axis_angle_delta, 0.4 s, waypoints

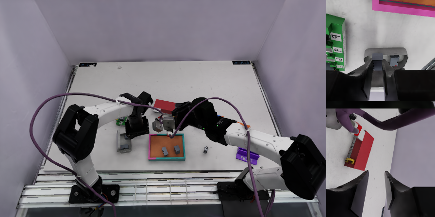R 305 -44 175, 57 70 -44, 51 13 85, 31. L 249 165 45, -3 0 -100, -99 -12 3, 19. Camera -172 7 881, 56 1 -83, -2 -100 -2

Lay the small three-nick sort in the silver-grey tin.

right position: 0.0 0.1 -0.3; rotation: -0.58 0.81 -0.06 0.6; gripper: 3.1
left position: 0.2 0.5 0.3; rotation: 0.08 -0.91 0.42 1.6; gripper: 0.0
